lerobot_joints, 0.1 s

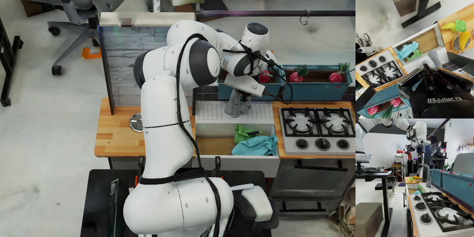R joints 15 48 -38 -101 40 136 -21, 614 -213 198, 0 0 -100, 37 93 0, 0. Camera -485 -23 1508, 60 3 -80, 5 -100 0
{"j1.pos": 14.9, "j2.pos": 47.9, "j3.pos": -37.7, "j4.pos": -100.9, "j5.pos": 40.3, "j6.pos": 135.5, "j7.pos": -21.2, "grip.pos": 0}

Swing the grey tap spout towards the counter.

{"j1.pos": 14.9, "j2.pos": 47.9, "j3.pos": -37.7, "j4.pos": -100.9, "j5.pos": 40.5, "j6.pos": 135.5, "j7.pos": -21.2, "grip.pos": 0}
